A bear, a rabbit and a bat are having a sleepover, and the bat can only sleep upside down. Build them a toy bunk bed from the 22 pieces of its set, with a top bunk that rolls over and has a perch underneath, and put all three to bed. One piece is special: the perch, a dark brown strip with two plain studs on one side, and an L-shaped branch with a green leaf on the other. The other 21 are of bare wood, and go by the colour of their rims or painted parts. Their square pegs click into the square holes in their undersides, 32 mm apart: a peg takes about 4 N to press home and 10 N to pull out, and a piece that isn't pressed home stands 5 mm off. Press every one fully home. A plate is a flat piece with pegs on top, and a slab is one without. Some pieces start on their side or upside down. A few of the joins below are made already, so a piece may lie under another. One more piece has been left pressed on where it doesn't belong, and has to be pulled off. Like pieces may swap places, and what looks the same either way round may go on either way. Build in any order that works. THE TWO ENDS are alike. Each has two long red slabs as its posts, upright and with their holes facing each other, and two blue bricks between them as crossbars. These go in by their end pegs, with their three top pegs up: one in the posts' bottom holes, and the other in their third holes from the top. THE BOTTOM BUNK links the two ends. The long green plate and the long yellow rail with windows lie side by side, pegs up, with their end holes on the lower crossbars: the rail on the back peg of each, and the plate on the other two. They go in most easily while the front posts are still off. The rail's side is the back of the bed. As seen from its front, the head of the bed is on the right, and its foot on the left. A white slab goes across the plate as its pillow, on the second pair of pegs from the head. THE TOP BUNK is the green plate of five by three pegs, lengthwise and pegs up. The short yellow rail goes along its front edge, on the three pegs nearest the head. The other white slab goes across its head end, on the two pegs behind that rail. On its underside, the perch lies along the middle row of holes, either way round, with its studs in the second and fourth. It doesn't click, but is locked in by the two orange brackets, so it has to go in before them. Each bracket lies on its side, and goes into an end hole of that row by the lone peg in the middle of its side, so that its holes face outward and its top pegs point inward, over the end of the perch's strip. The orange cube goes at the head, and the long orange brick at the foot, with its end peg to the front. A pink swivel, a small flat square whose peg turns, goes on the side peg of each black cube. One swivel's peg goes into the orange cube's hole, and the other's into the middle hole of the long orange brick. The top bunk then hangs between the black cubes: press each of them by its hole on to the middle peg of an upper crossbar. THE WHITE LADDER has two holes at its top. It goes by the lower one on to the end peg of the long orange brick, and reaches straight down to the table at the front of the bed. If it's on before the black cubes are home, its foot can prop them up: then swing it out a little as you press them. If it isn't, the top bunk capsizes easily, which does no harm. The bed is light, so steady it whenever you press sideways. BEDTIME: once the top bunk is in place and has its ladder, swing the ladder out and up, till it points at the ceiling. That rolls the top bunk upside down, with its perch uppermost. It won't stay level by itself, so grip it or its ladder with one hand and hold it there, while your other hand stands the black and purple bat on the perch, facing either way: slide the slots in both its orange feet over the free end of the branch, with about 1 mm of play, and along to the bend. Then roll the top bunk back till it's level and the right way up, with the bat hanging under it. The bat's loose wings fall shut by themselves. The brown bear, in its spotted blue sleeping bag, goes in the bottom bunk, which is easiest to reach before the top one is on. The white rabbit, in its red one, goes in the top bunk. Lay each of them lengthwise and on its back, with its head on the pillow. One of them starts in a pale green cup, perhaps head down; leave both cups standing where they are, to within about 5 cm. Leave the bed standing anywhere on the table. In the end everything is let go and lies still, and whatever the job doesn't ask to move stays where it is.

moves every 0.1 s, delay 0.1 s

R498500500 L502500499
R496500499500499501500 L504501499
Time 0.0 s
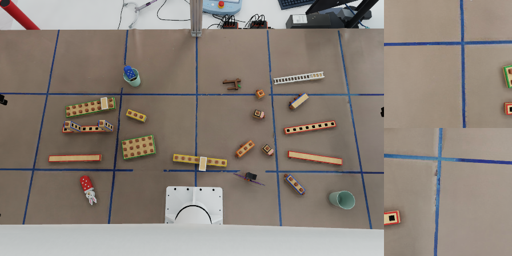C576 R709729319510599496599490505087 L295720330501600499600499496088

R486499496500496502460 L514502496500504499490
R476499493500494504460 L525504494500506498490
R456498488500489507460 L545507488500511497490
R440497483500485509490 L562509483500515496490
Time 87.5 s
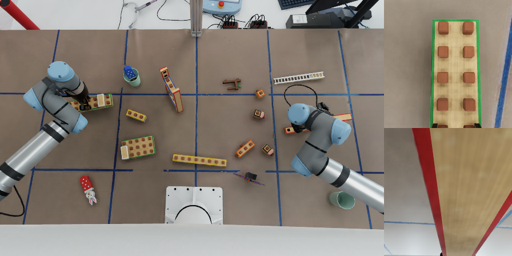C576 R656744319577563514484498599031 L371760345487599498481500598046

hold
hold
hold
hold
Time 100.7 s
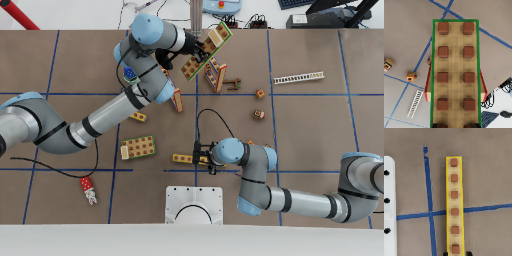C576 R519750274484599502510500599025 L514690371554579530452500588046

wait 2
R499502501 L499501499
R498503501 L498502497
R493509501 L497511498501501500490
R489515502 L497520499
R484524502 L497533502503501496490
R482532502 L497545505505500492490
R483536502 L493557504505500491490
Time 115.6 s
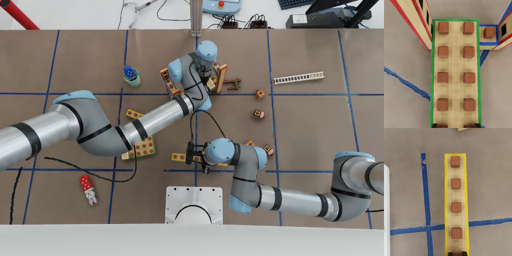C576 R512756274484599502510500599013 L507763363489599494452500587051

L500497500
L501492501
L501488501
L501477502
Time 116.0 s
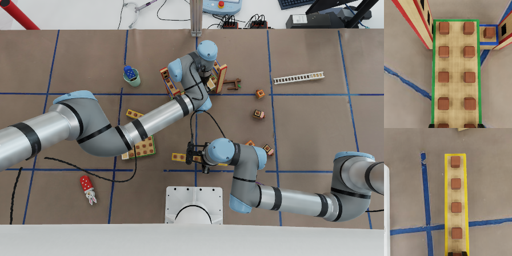C576 R512756274484599502510500599013 L507763363489599494452500588054

L502468503
L503455504
L504446504
L506435505
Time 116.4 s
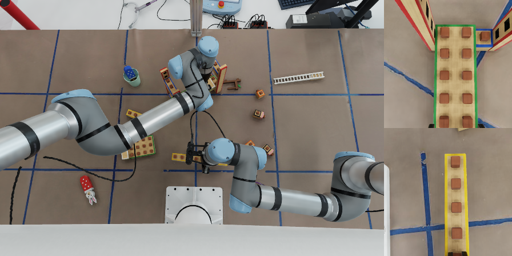C576 R512756274484599502510500599013 L508756364489599494452500588054

L508428505
L510420505
L510417505
L505410505503498501500
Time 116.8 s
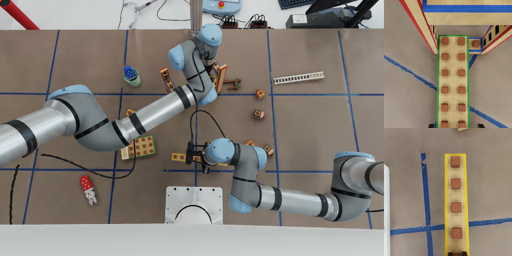C576 R512756274484599502510500599013 L509740365489599494452500587054

L500405505505496502500
L491400504509492503500
L482396504512489504500
L473394504516485505500
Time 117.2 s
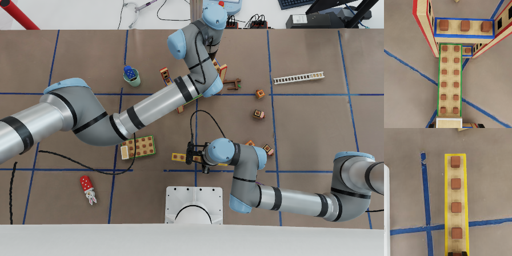C576 R512756274484599502510500599013 L510718366487599497449496586054

L466394503519482505500
L458398503522479505500
L452402503525476505500
L442412503528473504500
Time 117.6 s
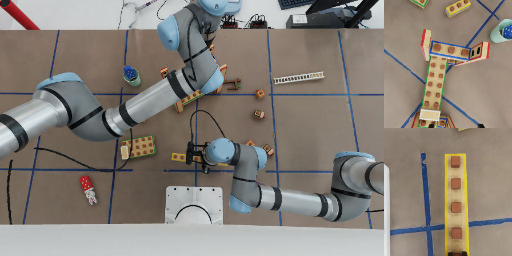C576 R512756274484599502510500599013 L503693367483598510438482576054

L435420504531470503500
L426436504534468500500
L420450504538466498500
L415474504540466495500
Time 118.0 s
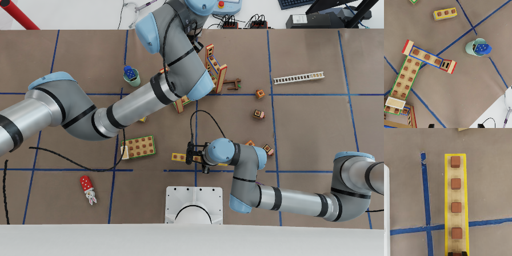C576 R512756274484599502510500599013 L488673368476593529423464553054

L413494504542466493500
L416519502541468491500
L420537502540471489500
L426553501538474488500
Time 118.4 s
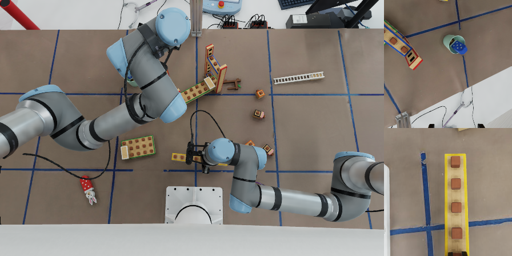C576 R512756274484599502510500599013 L467671369469580551411456515054

L430565501537478487500
L437575501534481487500
L441583500533483487500
L446589500531486488500
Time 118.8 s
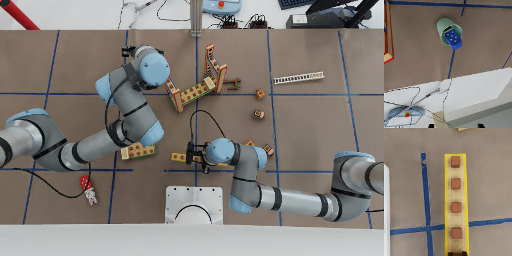C576 R512756274484599502510500599013 L450686370464565567407466484054

L450593499529488488500
L454597499527490489500
L457600499526491489500
L462599499524493490500
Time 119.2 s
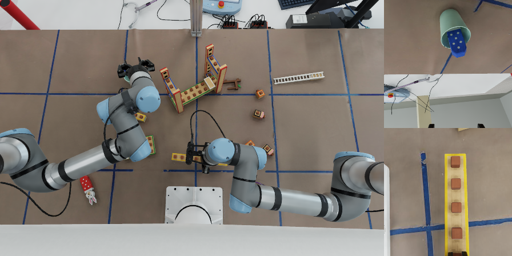C576 R512756274484599502510500599013 L438708371462551577407481467054

L466596499522494491500
L472583499518495493500
L478570499514496494500
L485550499510498496500
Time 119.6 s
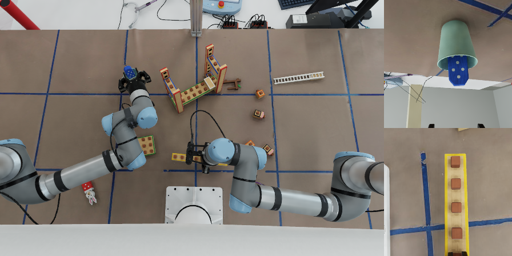C576 R512756274484599502510500599013 L430730371461539583409495460054

L490534499506499497500
L494521499504499498500
L497512499
L499507500
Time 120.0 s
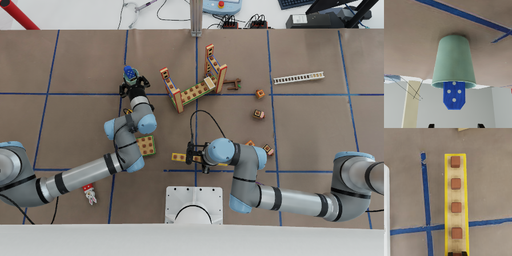C576 R512756274484599502510500599013 L427740371461535585409501458054

L500504500
L500502500
hold
hold
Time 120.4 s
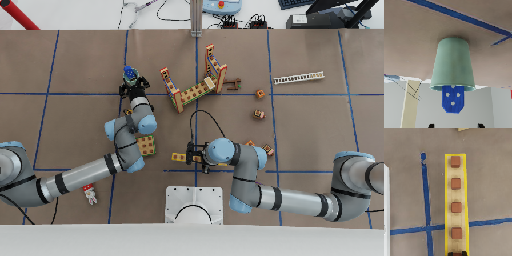C576 R512756274484599502510500599013 L426741371461534585409501458054

hold
R501499502 L501502501
R501499504 L500503502
R505494514501501498490 L499509506499500501500
R508490524501502497490 L497514511
R514479541503503494490 L493519519
R519469556504503492490 L489522526
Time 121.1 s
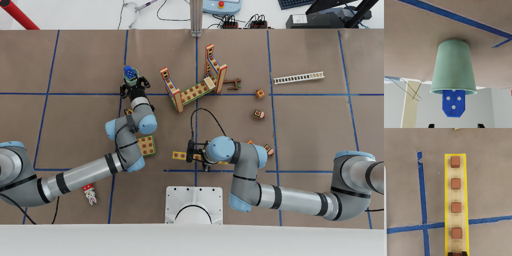C576 R513755277485599502511499599013 L426743372461535585409501458054

R525458570506501489490 L487521530499499501500
R530449579507499487490 L485519532
R532442584507496483490 L486515530
R533438585506493480490 L488511527
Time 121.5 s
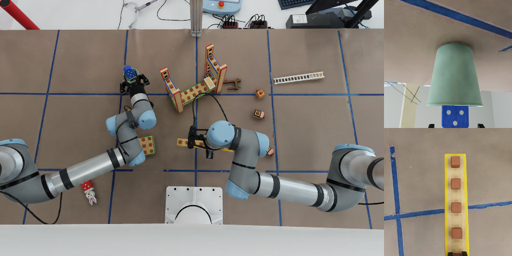C576 R519746292494600507512494599013 L424748378460535585410500457054

R527437586503490475490 L491508520
R522439586501487471490 L493505514
R510442586498487468490 L495503509500500500490
R499444587496488466490 L497501506500500500490
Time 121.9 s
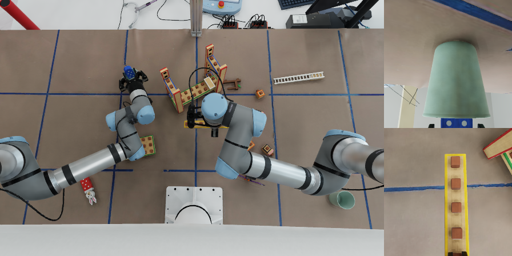C576 R526732313513599511502489599013 L421751383460535585410500457054

R488444587495490466490 L498500504500500500460
R480443587495491466490 L499500503500500500460
R474440586497490468490 L499499502500500500460
R471437585499489470490 L499499502500500500460
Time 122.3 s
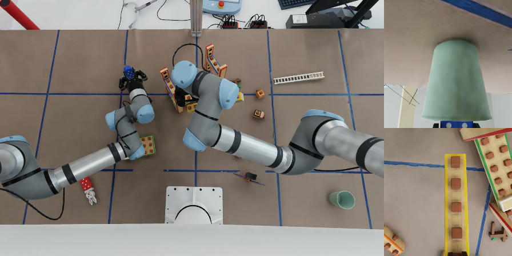C576 R524720334539592510490494599013 L421751384460535585410500457041

R469434582501485472490 L499497501500500500462
R468433580503481473490 L499496501500500500462
R467437572504477476490 L499487501500500500462
R466442565505474478490 L499479501
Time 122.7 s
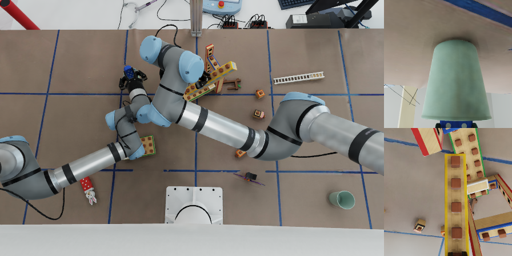C576 R516706354558580516477497597013 L421751384460535585410500457038

R469462552504475482490 L499466501
R472481541504477484490 L499455501
R479510527503484488490 L499447501
R487532517503490492490 L499443501
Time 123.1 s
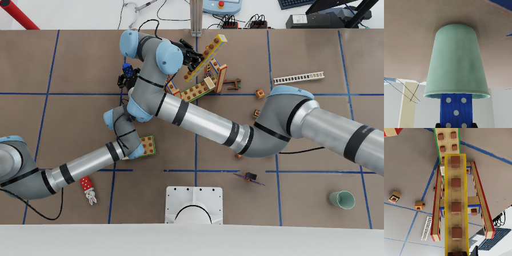C576 R509696368566569531458499591013 L421744384460535585410500457038

R489550508500494499490 L499446500
R489561502497497505490 L498451500
R487564496493499512490 L498463500
R484562492489499517490 L498474500
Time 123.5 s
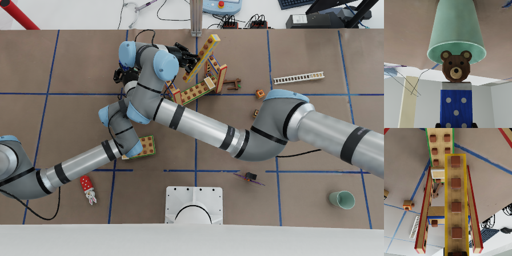C576 R506706371565567536452500588013 L421731385460535585410500457038

R482555490487500521490 L498484501
R481548489486500524490 L499490501
R482539490486500524490 L499495501
R482534490487500524490 L499497501
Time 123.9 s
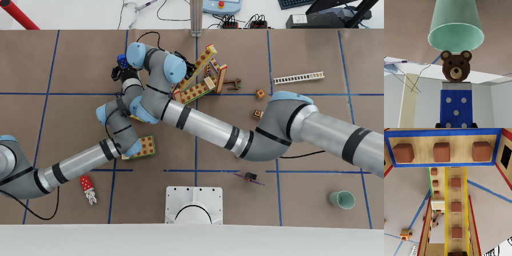C576 R502720368553580529451501587013 L421726385460535585410500457038

R484528491488500522490 L499498500
R486525492489500520490 L499498500
R488521493490500518490 L499498500
R490519494491500517490 L499498501
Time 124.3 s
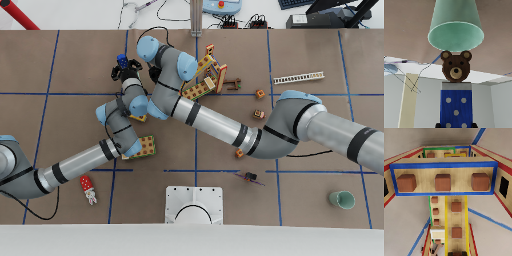C576 R497728366537591520451501587013 L421726384460535585410500457038

R491518495491500516490
R492517495492500515490
R492517496492500515490
R493517496492500515490
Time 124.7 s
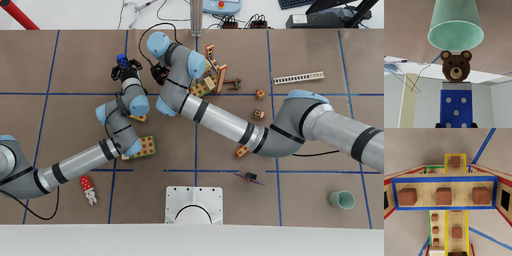C576 R495732364524596513451500587013 L421726385460535585410500457038

R493518495491500516490
R494519495490500517490
R496521495489500519490
R499523496488500520490
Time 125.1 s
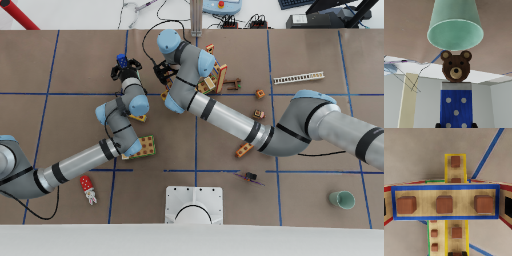C576 R493737363511599505451500587013 L421726385460535585410500457038

R511522501489500519490
R523521506490500518490
R532520516493500513490
R537518525495500509490
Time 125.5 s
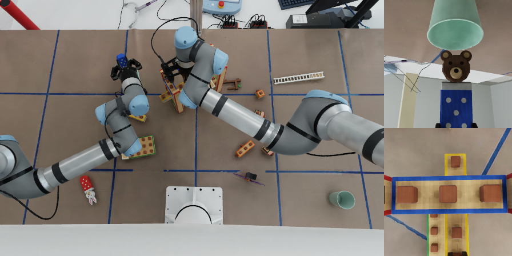C576 R494742363495600496451501587013 L421726385460535585410500457038

R528518528497500506490
R520519530497500505490
R511516524498500504490
R505513518498500503490
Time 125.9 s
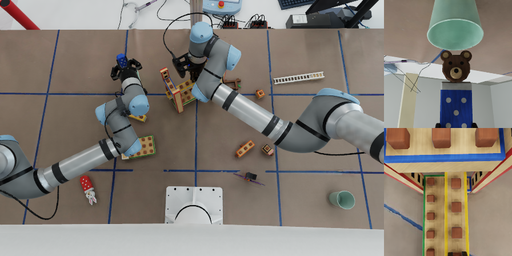C576 R501747368488599493451501587013 L421726385460535585410500457038

R501506512
R500503508
R500500505
R499499503
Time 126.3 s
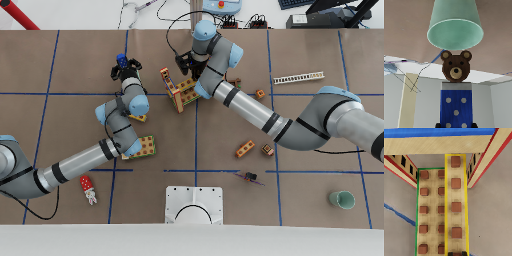C576 R502750372486599491451501587013 L421726385460535585410500457038

R499498502
R499498502
R500498502
R500498502
R500498502
R500498502
R500498502
R499498501
R499498501
hold
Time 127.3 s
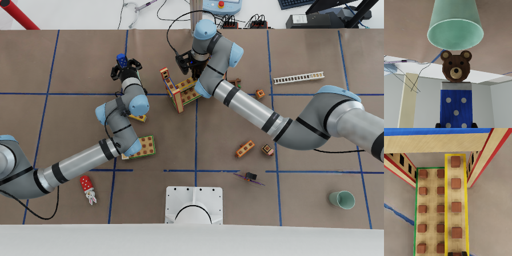C576 R502750372486599491451501587013 L421726385460535585410500457038

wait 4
R500501501
R499503502
R499504503
R498507505
R497508506501499501490
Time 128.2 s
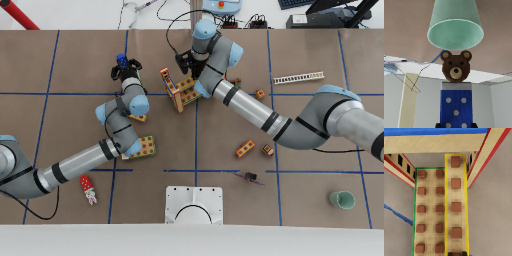C576 R502750373486599491451501587013 L421726385460535585410500457038

R498510505
R498512503
R499513501
R499513500
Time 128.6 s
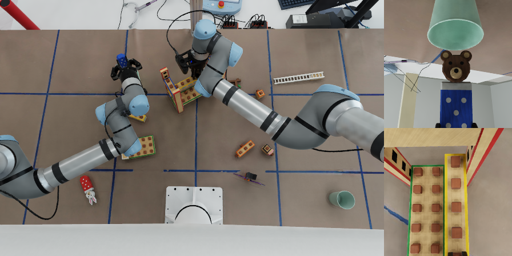C576 R502752374485599492451500587013 L421726385460535585410500457038

R498511499
R498509498
R499506498
R499504498
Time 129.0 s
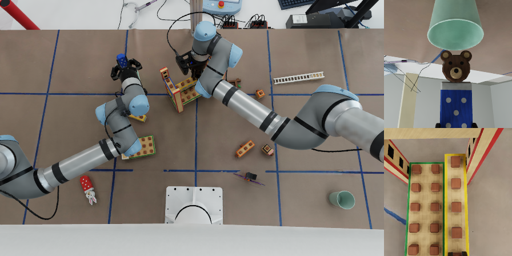C576 R501754374485599492451499587013 L421726385460535585410500457038

R499503498
R499503498
R499502498
R499502498
R499501499
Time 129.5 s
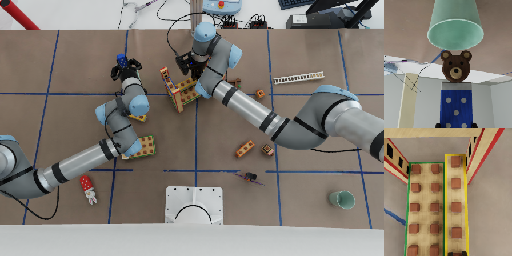C576 R501755374485599492450499587013 L421726385460535585410500457038

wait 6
R500501500
hold
hold
R500502500
hold
hold
R500502500
R500502500
R500503500
R500503500
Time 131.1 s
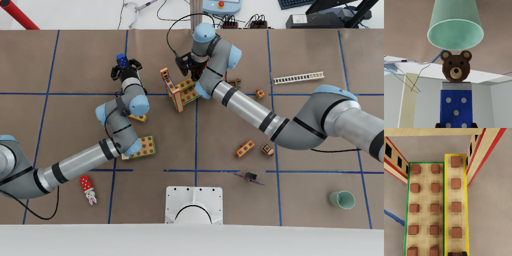C576 R501756374485599492450500587013 L421726385460535585410500457038

R500503500
R500503500
hold
hold
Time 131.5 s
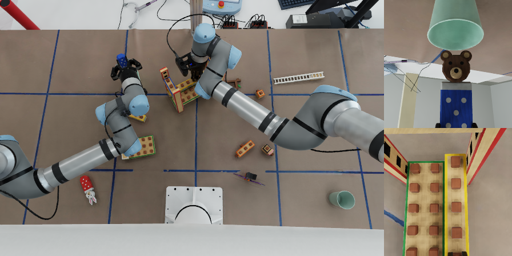C576 R501757374485599492450499587013 L421726385460535585410500457038

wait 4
R500501500
R501502500
R501503500
R502504499499500499490
R502505499
R502505499
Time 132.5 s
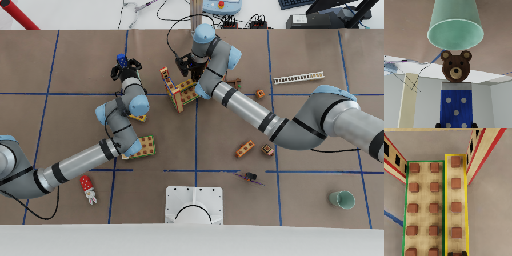C576 R501757374485599492450500587013 L421726385460535585410500457038

R502506499
R503506499
R503506499
R503506499
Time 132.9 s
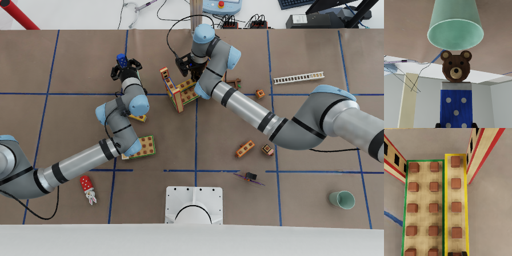C576 R501758374485599492450500587013 L421726385460535585410500457038

R503506498
R503506498
R504506498
R500500500
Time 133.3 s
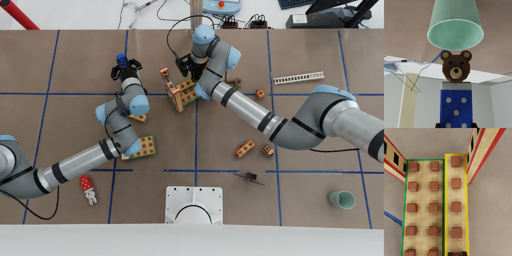C576 R501759374486599491450500587013 L421726385460535585410500457038

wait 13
R500500500500500500514
R500500500500500500506
R500500500500500500506
R500500500500500500506
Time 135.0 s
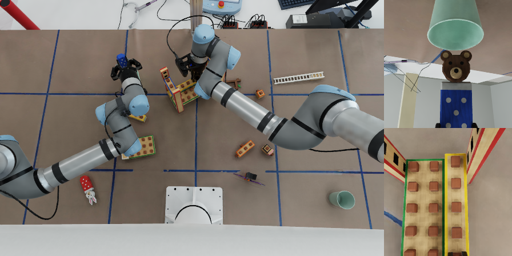C576 R501759374486599491451501587015 L421726385460535585410500457038

R500499500
R501498500
R501493500
R501487500
